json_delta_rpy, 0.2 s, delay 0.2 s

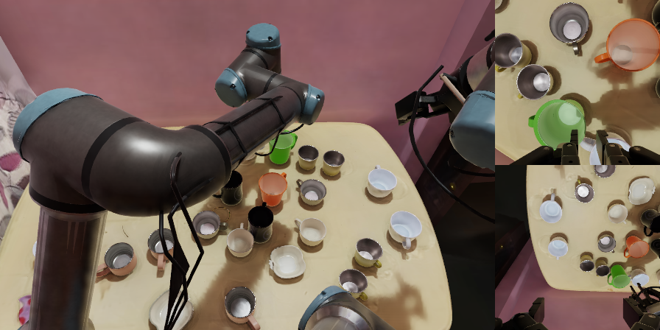R 375 -313 438, 48 0 -88, 1 100 0, 88. L 653 -84 146, 5 -10 -99, -43 89 -11, 24. Camera -72 38 880, 63 -5 -77, -8 -100 0

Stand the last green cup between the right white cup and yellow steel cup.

{"left": {"position": {"x": 0.2, "y": -0.2, "z": -0.4}}}
